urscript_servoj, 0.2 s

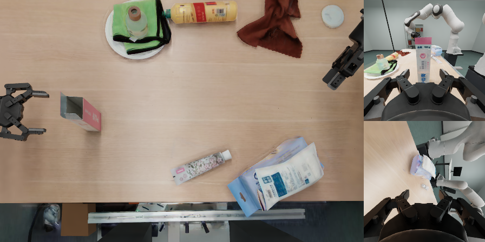R joints -14 41 -4 -80 20 65 63, 494 -310 201, -68 51 -53, -42 32 85, 85. L joints 35 43 12 -101 -51 70 113, 435 410 139, -2 -98 -17, -100 2 1, 85. Camera 266 76 922, 18 -2 -98, -1 -100 2
servoj([-0.2450, 0.7215, -0.0616, -1.3897, 0.3535, 1.1346, 1.0937]) # right
rq_move(1) # right
servoj([0.6039, 0.7554, 0.2091, -1.7647, -0.8824, 1.2179, 1.9736]) # left
rq_move(0) # left

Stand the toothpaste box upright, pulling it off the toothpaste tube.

servoj([0.6043, 0.7655, 0.2084, -1.7529, -0.8815, 1.2139, 1.9755]) # left
